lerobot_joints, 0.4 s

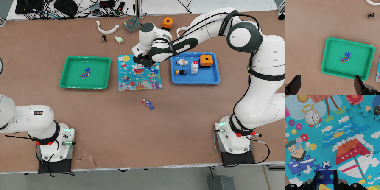R joints 9 49 45 -97 -43 128 -86, 457 -34 59, 2 1 -100, 37 93 1, 26. L joints 3 -3 -9 -91 2 87 -12, 530 491 506, 0 4 -100, 10 -99 -4, 90. Camera -233 9 1076, 41 0 -91, -4 -100 -1
{"right_j1.pos": 9.0, "right_j2.pos": 48.5, "right_j3.pos": 44.8, "right_j4.pos": -97.4, "right_j5.pos": -43.0, "right_j6.pos": 128.1, "right_j7.pos": -86.0, "right_grip.pos": 29, "left_j1.pos": 2.7, "left_j2.pos": -3.4, "left_j3.pos": -8.5, "left_j4.pos": -90.5, "left_j5.pos": 2.5, "left_j6.pos": 87.2, "left_j7.pos": -11.5, "left_grip.pos": 100}

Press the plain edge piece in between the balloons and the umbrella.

{"right_j1.pos": 13.3, "right_j2.pos": 63.0, "right_j3.pos": 44.3, "right_j4.pos": -72.5, "right_j5.pos": -44.6, "right_j6.pos": 117.6, "right_j7.pos": -113.1, "right_grip.pos": 18, "left_j1.pos": 2.7, "left_j2.pos": -3.4, "left_j3.pos": -8.5, "left_j4.pos": -90.5, "left_j5.pos": 2.5, "left_j6.pos": 87.2, "left_j7.pos": -11.5, "left_grip.pos": 100}
